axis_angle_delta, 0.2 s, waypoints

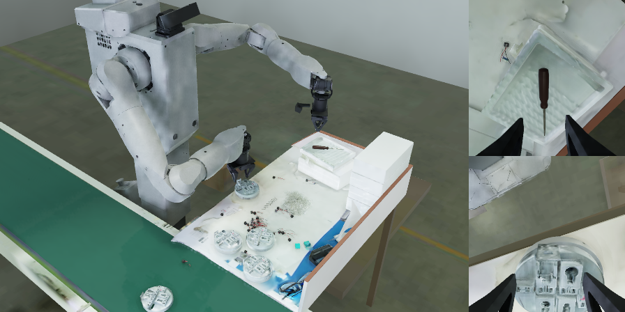R 291 166 59, -2 0 -100, 45 89 -1, 58. L 492 464 231, -1 1 -100, -44 90 1, 37. Camera 1230 -1276 1348, -46 68 -56, 83 56 0

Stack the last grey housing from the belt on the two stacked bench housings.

right position: 1.5 -4.8 4.1; rotation: 0.08 -0.29 0.95 3.8; gripper: 6.7
left position: 0.0 0.0 0.0; gripper: 3.8
